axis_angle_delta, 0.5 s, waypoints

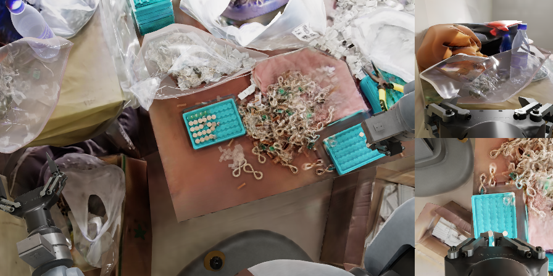R 161 -439 83, 0 0 -100, 97 -26 0, 9. L 536 212 153, 95 -14 -28, -15 -99 -1, 103. Camera 168 -2 1117, 20 -13 -97, -56 -83 0

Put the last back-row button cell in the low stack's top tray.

right position: -1.4 -1.5 -5.0; rotation: -0.38 -0.17 -0.91 0.7; gripper: 0.0
